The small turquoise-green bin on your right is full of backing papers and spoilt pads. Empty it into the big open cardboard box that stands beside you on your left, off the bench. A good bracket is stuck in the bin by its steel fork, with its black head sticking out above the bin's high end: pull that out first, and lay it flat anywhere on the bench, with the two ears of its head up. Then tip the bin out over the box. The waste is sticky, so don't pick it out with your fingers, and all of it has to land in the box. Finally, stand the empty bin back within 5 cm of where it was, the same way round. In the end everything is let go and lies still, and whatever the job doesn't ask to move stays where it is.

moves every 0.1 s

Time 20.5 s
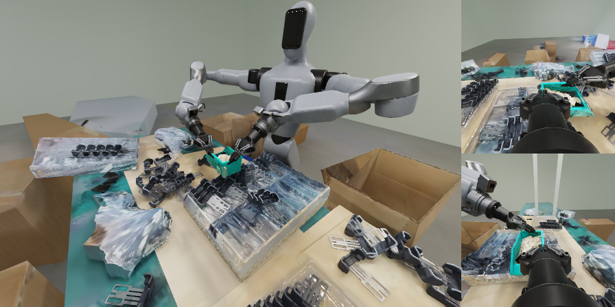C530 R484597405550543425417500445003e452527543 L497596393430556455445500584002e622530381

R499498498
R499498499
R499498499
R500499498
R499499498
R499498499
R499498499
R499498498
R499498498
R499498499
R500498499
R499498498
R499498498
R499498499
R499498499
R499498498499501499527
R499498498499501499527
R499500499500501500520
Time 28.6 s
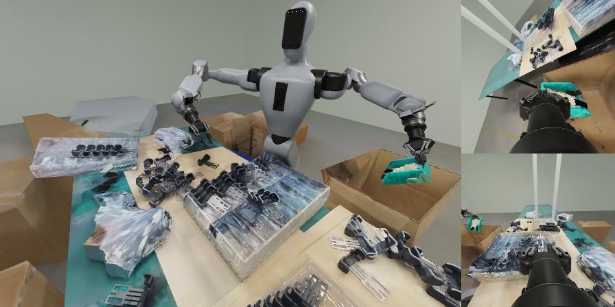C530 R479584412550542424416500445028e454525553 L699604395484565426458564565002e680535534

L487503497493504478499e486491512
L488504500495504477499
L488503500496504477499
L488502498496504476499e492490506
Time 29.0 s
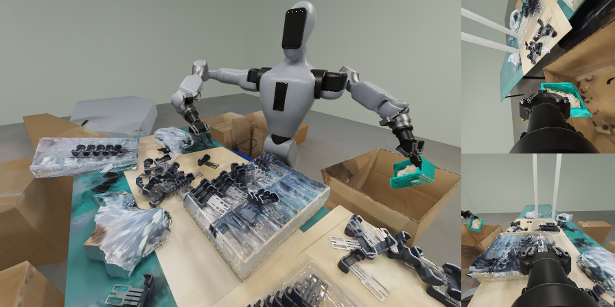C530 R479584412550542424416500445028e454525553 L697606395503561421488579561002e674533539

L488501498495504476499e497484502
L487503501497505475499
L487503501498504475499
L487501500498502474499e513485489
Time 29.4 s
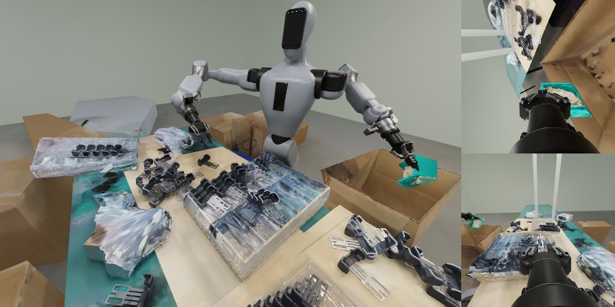C530 R479584412550542424416500445028e454525553 L695606395523552418523579557002e674530538

L487500499498502473499e523483481
L484503500501503472499
L487503501501501472499
L487502500501500475499
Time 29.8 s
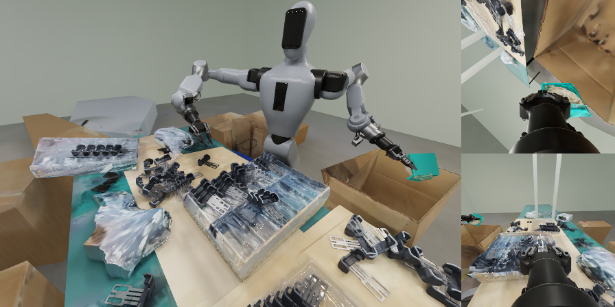C530 R479584412550542424416500445028e454525553 L693606395543538418556561557002e684529530

L488503500501499478499e506541495
L490501499500500485499e490542509
L496502501500498493499
L500500501500499496499
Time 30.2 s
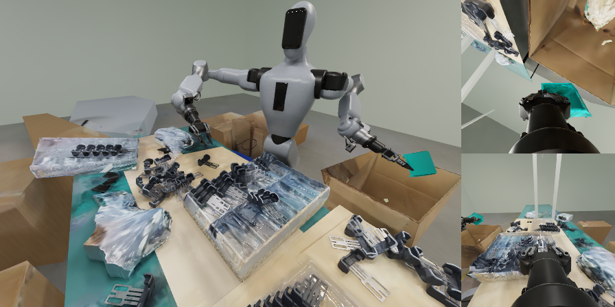C530 R479584412550542424416500445028e454525553 L690606395550529418566548558002e684541530

Le494508505
Le494506505
L501498500
L500497499
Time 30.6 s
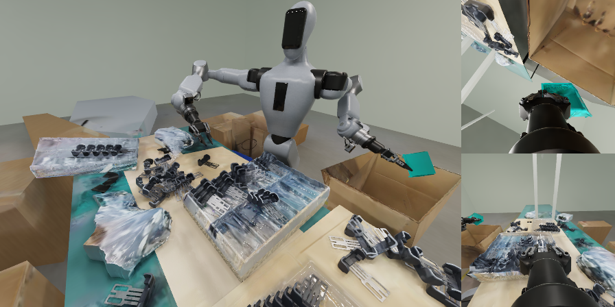C530 R479584412550542424416500445028e454525553 L690607395550529418567547558002e683542531

L500498499
L500498499
hold
hold
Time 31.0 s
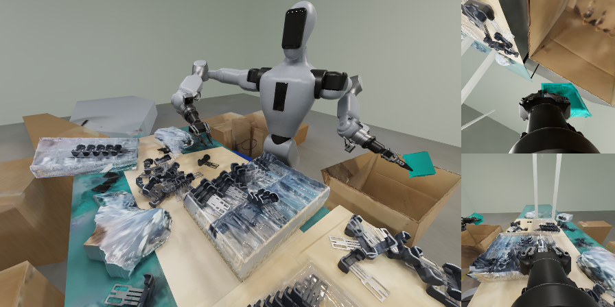C530 R479584412550542424416500445028e454525553 L689606395550529418567547557002e683542531

hold
hold
hold
L501499500500499504499
L502499500500499507499
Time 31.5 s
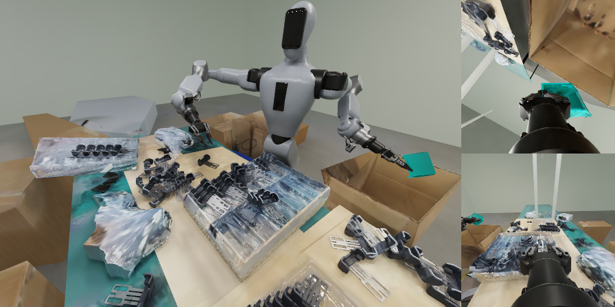C530 R479584412550542424416500445028e454525553 L690607395550531419564550558002e682541531

L503497498500500513499e491487509
L505497498500499520499e489480512
L509493497499498527499
L510493496499499532499
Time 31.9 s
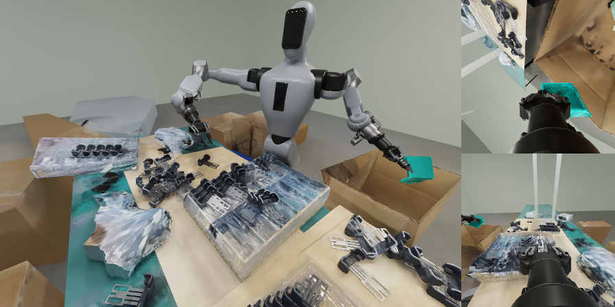C530 R479584412550542424416500445028e454525553 L690609395536548420541569560002e679534535

L514490496499498534499e494466504
L518491496500497535499e501468498
L512490495502498535499
L509486495502498534499
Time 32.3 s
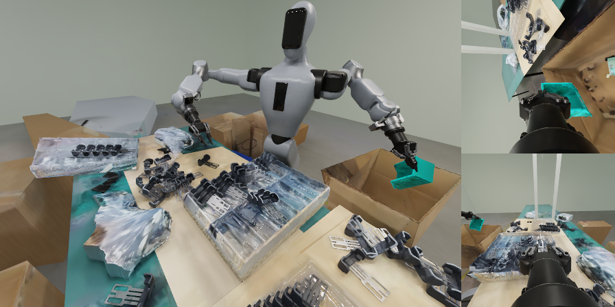C530 R479584412550542424416500445028e454525553 L692607394511561422502579562002e677525536

L495480494505500534499
L486476493508502533499
L472471489509504530499
L463470488510504529499e521504479
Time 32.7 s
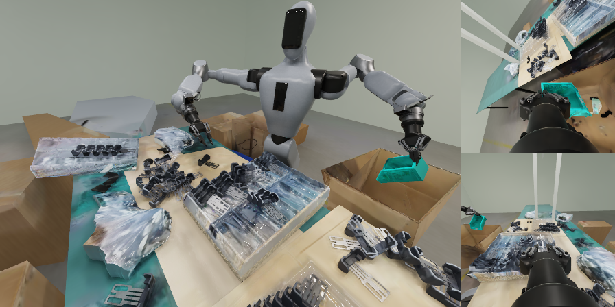C530 R479584412550542424416500445028e454525553 L682597391472567431463559572002e685518527

L451476485510504524499e521520481
L446480479507502520499
L435489478507503515499
L430496478507503511499e524526469
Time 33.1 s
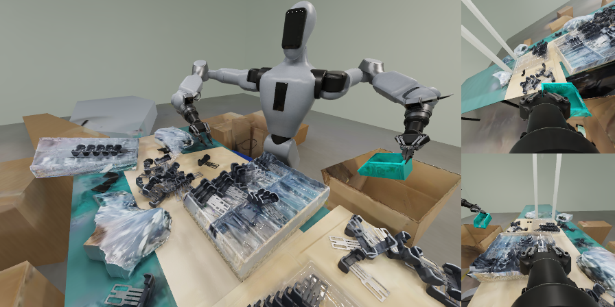C530 R479584412550542424416500445028e454525553 L659591383453565440451537579002e694524517

L426498478506503510499e525534465
L423495477505503511499
L424497479506503510499
L425499481506503510499
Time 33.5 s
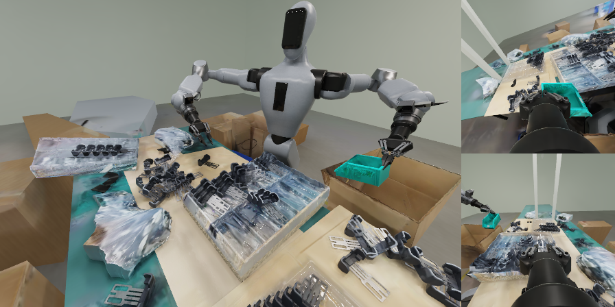C530 R479584412550542424416500445028e454525553 L630590373443562447448522582002e704534498

L426499485505503509499
L426500488505503508499
L425501493505503508499
L426501497505502507499e504501429
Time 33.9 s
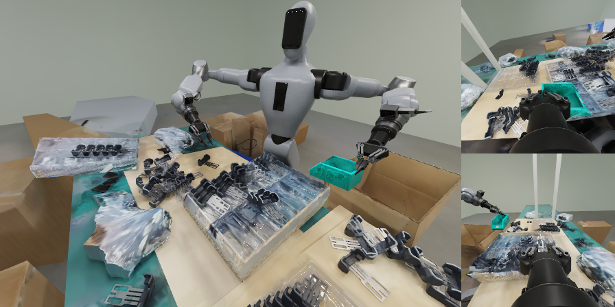C530 R479584412550542424416500445028e454525553 L601590367435559452447510584002e709541472

L426502502504502506499e499493427
L427505506504502504499
L428505511504502504499
L428504514503502503499
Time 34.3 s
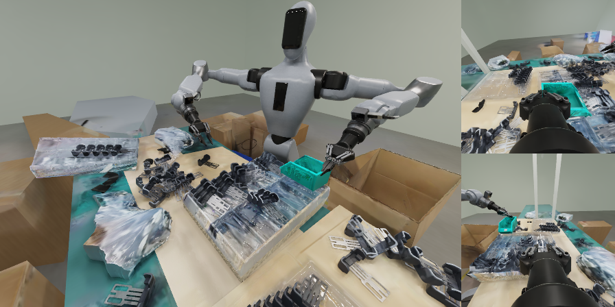C530 R479584412550542424416500445028e454525553 L572591368431556454446503584002e704538440

L428505518502502502499
L428505521
L429507526501502501499
L429507528
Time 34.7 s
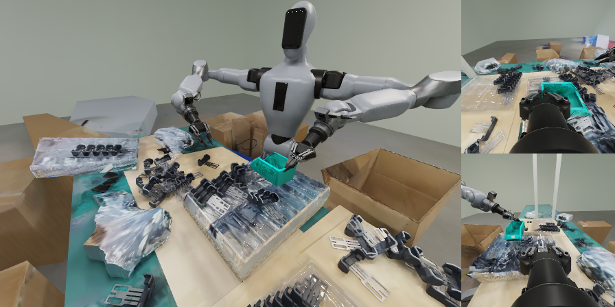C530 R479584412550542424416500445028e454525553 L543592375430555455446500584002e682530406

L431510529
L431508528500500499499
L431506526
L432505526e410508471
